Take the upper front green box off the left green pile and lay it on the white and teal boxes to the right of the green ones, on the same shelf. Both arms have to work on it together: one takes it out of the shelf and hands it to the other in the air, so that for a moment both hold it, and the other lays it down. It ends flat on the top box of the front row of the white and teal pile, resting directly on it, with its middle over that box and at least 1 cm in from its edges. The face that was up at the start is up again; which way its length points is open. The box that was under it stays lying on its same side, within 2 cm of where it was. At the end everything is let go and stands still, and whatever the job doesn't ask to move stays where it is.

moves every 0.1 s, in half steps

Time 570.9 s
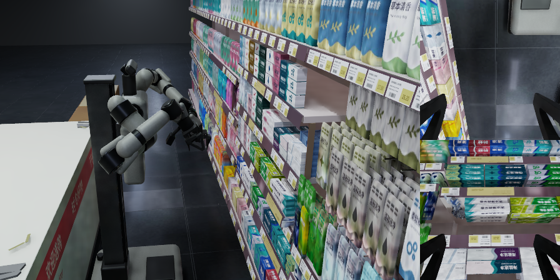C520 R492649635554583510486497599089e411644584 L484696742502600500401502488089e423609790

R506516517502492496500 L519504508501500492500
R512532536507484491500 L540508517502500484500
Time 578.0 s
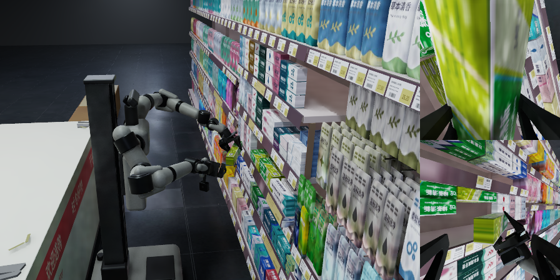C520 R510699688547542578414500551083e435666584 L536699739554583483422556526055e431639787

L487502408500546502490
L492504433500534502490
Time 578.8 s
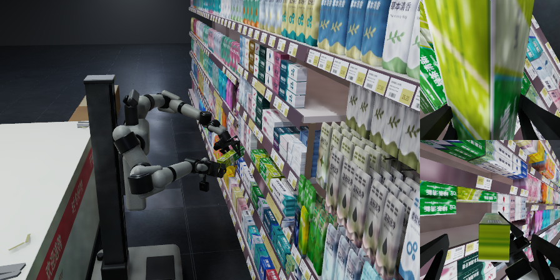C520 R510699688547542578414500551083e435666584 L533700725547584472428555543055e435640786

L505502507
L503502504
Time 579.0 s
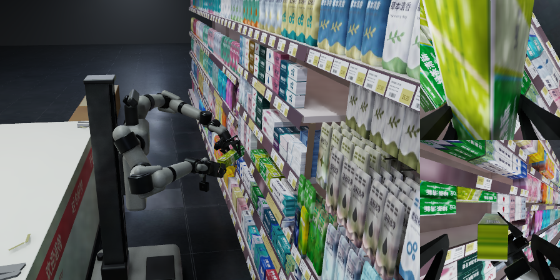C520 R510699688547542578414500551083e435666584 L534699726548583472429555543055e435640786

L502504502
L502504502
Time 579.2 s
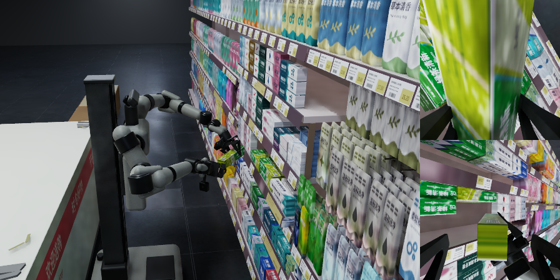C520 R510699688547542578414500551083e435666584 L534699726548583473428555543055e435640786

hold
L498504498
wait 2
R513500524500500500493
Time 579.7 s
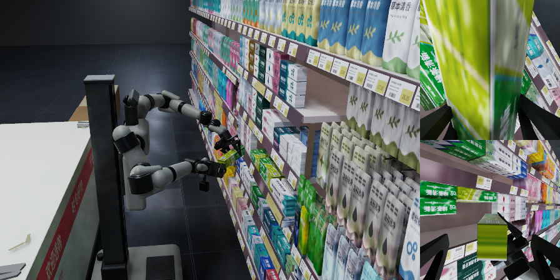C520 R510699688546542578414500551082e437665584 L534699726548583473429555543055e435640786

R525496545502500502493
R538494571502500502491
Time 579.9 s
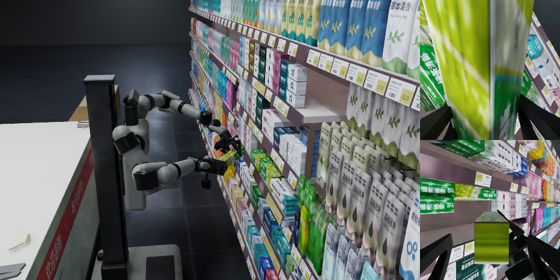C520 R512697692546541578414499551076e440663585 L534699726548583472429555543055e435640786

R542496582502500502495e604418553
R534502571498498502483e590420553
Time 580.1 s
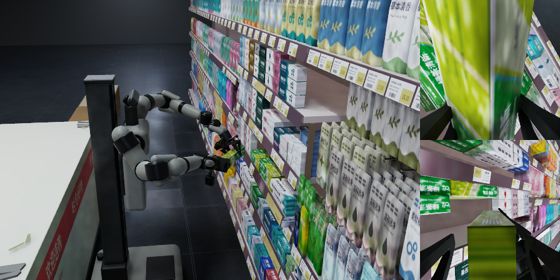C520 R517697701545541579414496551068e452655591 L534699726548583472429555543055e435640786

R524500553496498500486
R515498526498500498460
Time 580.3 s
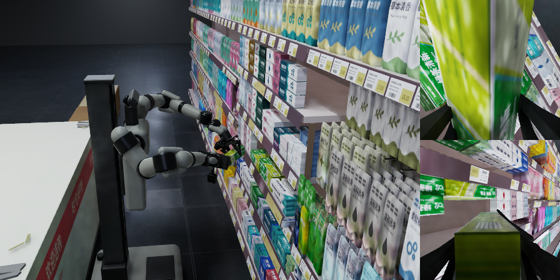C520 R519697706545542579414497551050e458650595 L534699726548583473429555543055e435640786

R505504509498500498460
R500506502498500500460
